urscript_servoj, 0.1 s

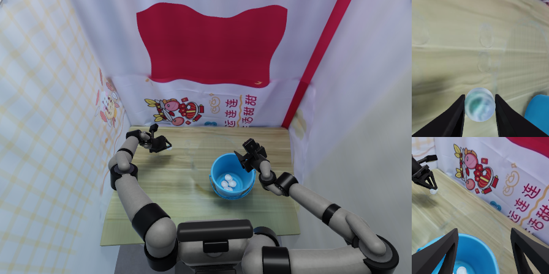R joints -119 87 -122 -132 74 -3 4, 356 -143 369, 81 47 -36, 56 -81 20, 55. L joints -70 31 -86 -44 114 44 -25, 536 203 117, 29 -56 -78, -3 -82 57, 31. Camera -106 23 1179, 54 -2 -84, -5 -100 -1
servoj([-2.0775, 1.5203, -2.1297, -2.3080, 1.2991, -0.0522, 0.0695]) # right
rq_move(99) # right
servoj([-1.2279, 0.5459, -1.4963, -0.7700, 1.9814, 0.7685, -0.4278]) # left
rq_move(167) # left

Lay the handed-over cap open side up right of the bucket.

servoj([-1.8962, 1.4469, -2.0449, -2.2728, 1.2693, -0.1197, 0.0462]) # right
rq_move(96) # right
servoj([-1.2274, 0.5620, -1.4671, -0.7539, 1.9783, 0.8191, -0.5395]) # left
rq_move(198) # left
